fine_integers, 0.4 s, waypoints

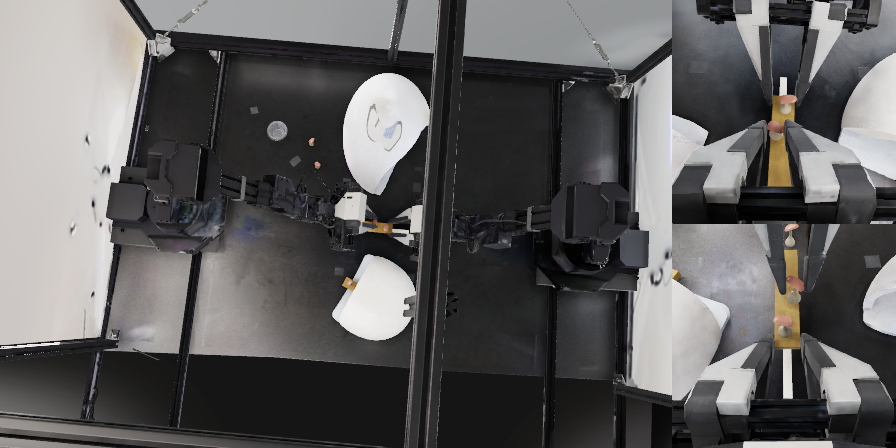R 3 -31 38, 2 80 -60, 100 0 2, 22. L 10 15 66, 1 -77 -63, -100 -2 1, 14. Camera -212 64 1488, 15 2 -99, 10 -100 -1
284,-3116,3836,-16627,-16787,-8571,2243,957,1516,6638,17162,-16725,7982,1365

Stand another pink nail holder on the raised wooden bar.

284,-3121,3839,-16627,-16783,-8570,0,497,1100,6889,17021,-16762,7996,0
